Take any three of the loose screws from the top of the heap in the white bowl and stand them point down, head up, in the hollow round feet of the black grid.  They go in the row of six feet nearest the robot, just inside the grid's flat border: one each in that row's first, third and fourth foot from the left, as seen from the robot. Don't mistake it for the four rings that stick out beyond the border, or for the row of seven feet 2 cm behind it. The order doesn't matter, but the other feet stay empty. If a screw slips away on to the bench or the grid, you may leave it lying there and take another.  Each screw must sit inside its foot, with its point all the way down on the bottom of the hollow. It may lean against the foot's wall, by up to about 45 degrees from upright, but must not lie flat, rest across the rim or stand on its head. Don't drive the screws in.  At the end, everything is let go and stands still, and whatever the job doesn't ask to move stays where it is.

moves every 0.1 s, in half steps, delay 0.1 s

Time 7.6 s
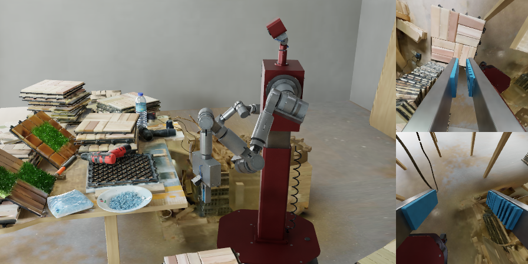C520 R506732860429570508513502599074e622692867 L507698606501600500457500590011e552664617 E500534

B518498481
B518498482
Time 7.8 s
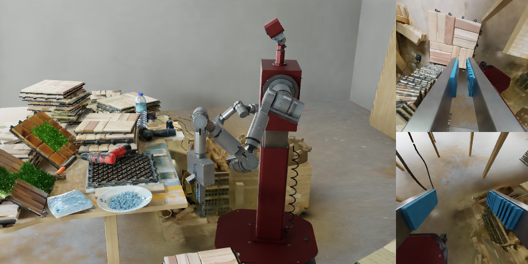C520 R505732862429570510515502599074e622692867 L502698608501600500459500591011e547664618 E500534

B518498482
B518498482
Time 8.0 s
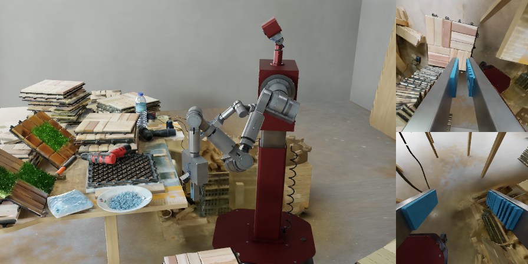C520 R505732864429570511517502599074e621692867 L497698610501600500460500592011e542664619 E500534

B518498482
B518498482
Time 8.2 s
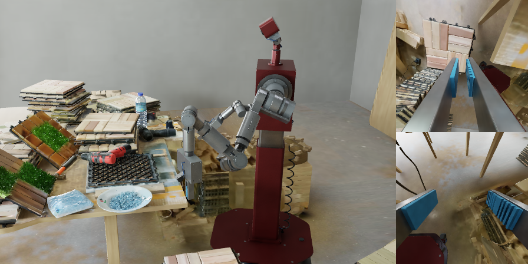C520 R504732866429570512519502598074e621692867 L492698613501600500462500592011e537664621 E500534

B518498482
B518498481
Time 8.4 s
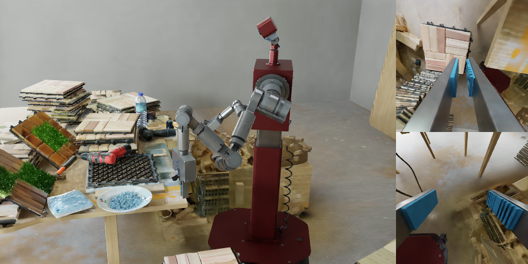C520 R504732868430570514521502598074e620692867 L487698615501600500464500593011e532664623 E500534

B518498481
B518498481
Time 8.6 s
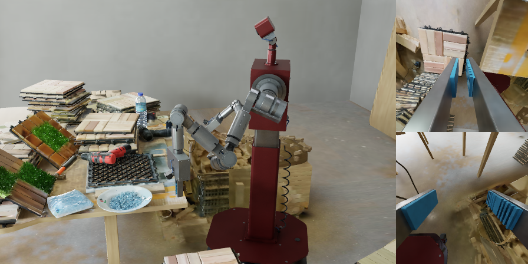C520 R504732871430570515523502597074e620692867 L482698618501600500465500594011e527664624 E500534

B518498481
B518498482
